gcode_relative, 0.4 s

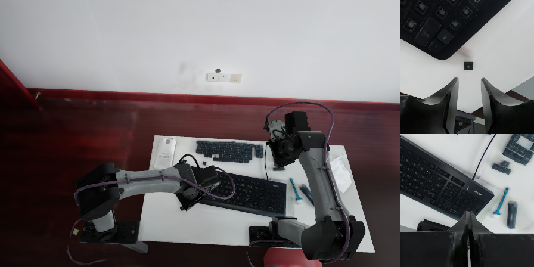R 230 -293 182, 31 14 -94, 41 -91 0, 0. L 106 33 57, 4 -10 -99, -82 -57 2, 31. Camera -135 -7 988, 51 -1 -86, 3 -100 2

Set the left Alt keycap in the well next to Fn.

T1 G91 G1 X-1.1 Y-0.2 Z0.8 A0.1 B0.0 C-0.2 S0.0
T2 G91 G1 X0.3 Y-0.7 Z-0.7 A-0.1 B0.0 C-0.1 S30.4
